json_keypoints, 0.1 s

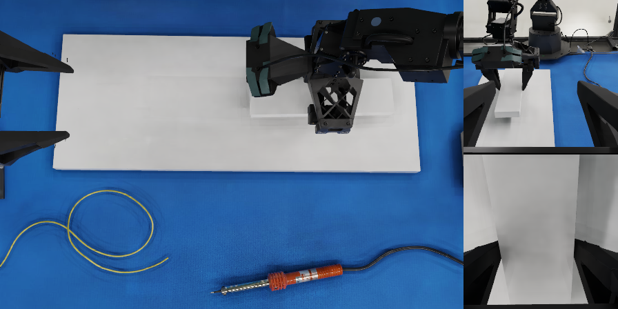R 85 -136 62, 0 2 -100, 100 2 1, 54. L 3 182 274, 1 -100 2, -100 -1 -1, 65. Camera -150 4 771, 20 -2 -98, 2 -100 2
{"right": {"points": [84.6, -139.3, 182.3, 48.2, -137.2, 62.2, 122.2, -135.5, 62.6]}, "left": {"points": [2.1, 302.4, 271.8, -38.9, 181.9, 273.2, 45.9, 182.9, 274.2]}}

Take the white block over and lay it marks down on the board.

{"right": {"points": [87.7, -139.0, 167.2, 70.7, -139.6, 47.2, 104.0, -139.1, 47.1]}, "left": {"points": [3.1, 300.4, 266.7, -38.1, 180.0, 265.6, 47.1, 180.9, 266.4]}}
